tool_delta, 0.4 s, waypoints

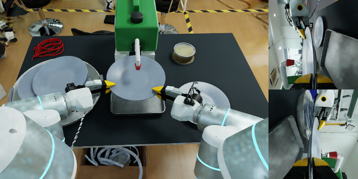R 92 704 567, -82 23 53, -19 -97 14, 4. L -81 706 593, 86 22 46, -19 98 -10, 3. Camera 845, 1 78 63, 100 -1 0

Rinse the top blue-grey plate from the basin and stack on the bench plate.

R494495495501499500496 L505499506500501500497
